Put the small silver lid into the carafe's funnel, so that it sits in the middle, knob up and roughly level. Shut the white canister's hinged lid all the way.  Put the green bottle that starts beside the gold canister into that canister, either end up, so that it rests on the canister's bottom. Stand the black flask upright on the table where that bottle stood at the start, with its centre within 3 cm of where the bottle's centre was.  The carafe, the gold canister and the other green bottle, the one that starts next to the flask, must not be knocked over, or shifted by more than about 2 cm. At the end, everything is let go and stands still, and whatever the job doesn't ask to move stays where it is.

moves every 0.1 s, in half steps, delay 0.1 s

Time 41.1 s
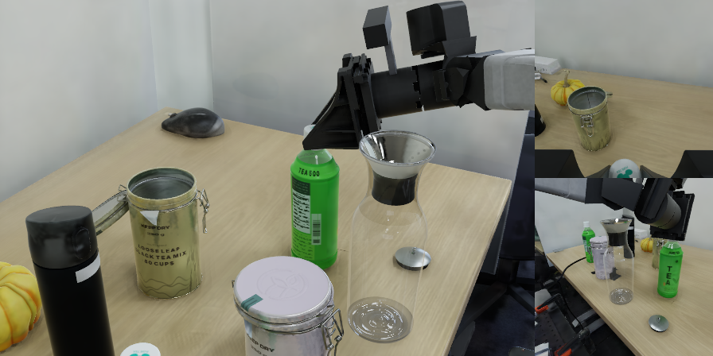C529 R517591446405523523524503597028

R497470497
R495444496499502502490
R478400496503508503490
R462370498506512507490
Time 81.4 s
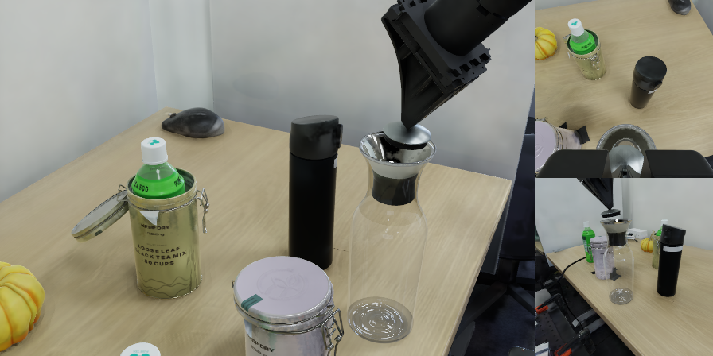C529 R542570408452574547570500572003

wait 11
R496518509497500497497
R494530517494500493497
R493532519494500493497
R494534515494500493497
R499528508
R502524505497500497497
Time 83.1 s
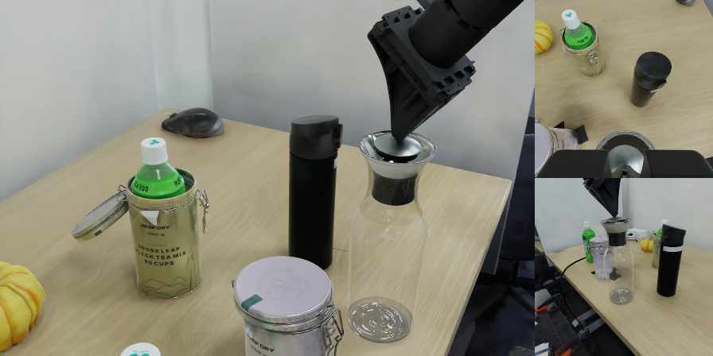C529 R540575410454577545570500572003

R505520504
R505512504
R506512502501500498497
R506512500
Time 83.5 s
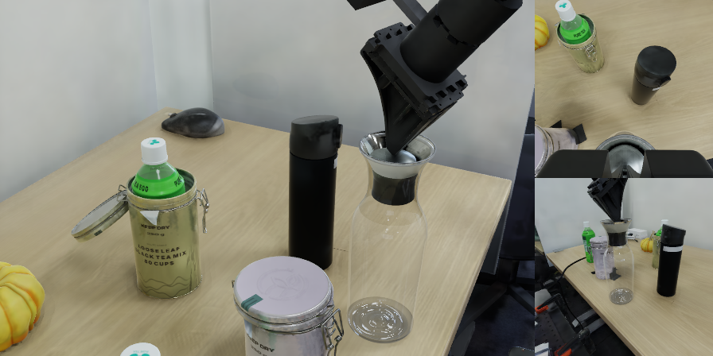C529 R540580411456579543570500572003

R506506500
R508504497
R508504497
R508504497
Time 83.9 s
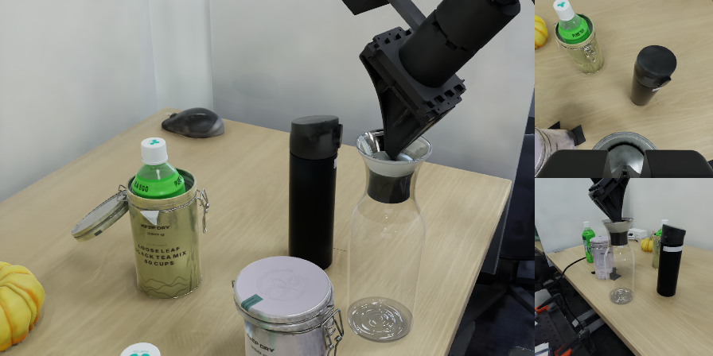C529 R540580411455578544570500572003

R508504497
R507504498
R504502500
R504502501
